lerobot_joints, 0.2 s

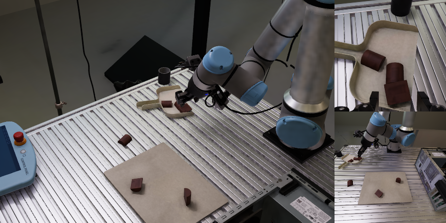R joints 29 -89 155 -183 -112 -144, 207 -306 71, -12 -54 -83, -98 22 0, 46. Camera 931 535 891, -47 -63 -62, -80 60 0
{"j1.pos": 28.8, "j2.pos": -89.4, "j3.pos": 154.9, "j4.pos": -183.0, "j5.pos": -111.8, "j6.pos": -144.1, "grip.pos": 55}

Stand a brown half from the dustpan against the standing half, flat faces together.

{"j1.pos": 25.1, "j2.pos": -82.8, "j3.pos": 153.9, "j4.pos": -190.0, "j5.pos": -110.0, "j6.pos": -147.5, "grip.pos": 55}
